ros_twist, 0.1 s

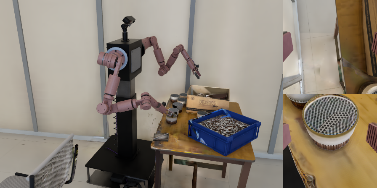R 400 -188 77, 32 68 -66, 90 -44 -1, 81. L 551 442 199, 58 0 -82, -1 -100 0, 81. Base. Camera 746 -1852 856, -30 89 -34, 95 31 0

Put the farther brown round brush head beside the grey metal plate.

right_twist: {linear: {x: 0.165, y: 0.031, z: 0.056}, angular: {x: -0.11, y: -0.08, z: -0.23}}
right_gripper: {position: 0.081}
left_twist: {linear: {x: 0.000, y: 0.000, z: 0.000}, angular: {x: 0.00, y: 0.00, z: 0.00}}
left_gripper: {position: 0.081}
cmd_vel: {linear: {x: 0.000, y: 0.000}, angular: {z: -0.02}}
